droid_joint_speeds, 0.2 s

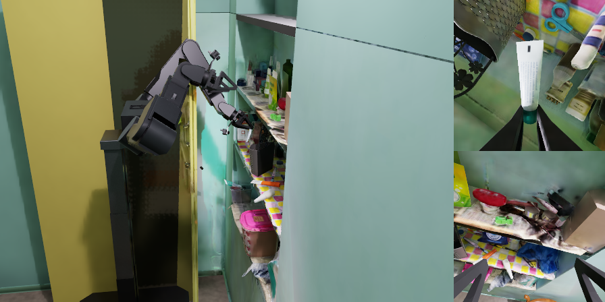R joints 41 111 -95 -128 -82 -42 82, 345 -303 459, 93 0 -37, 10 -96 27, 99. L joints -43 -160 10 111 -6 14 -23, 516 159 167, 78 -38 -50, 9 86 -51, 14. Camera 128 -1757 758, 13 93 -34, 99 -14 0

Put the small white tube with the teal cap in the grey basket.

[0.00, 0.00, 0.00, 0.00, 0.00, 0.00, 0.00, 0.01, -0.02, -0.04, 0.03, 0.02, -0.67, 0.14, -0.45, 1.00]
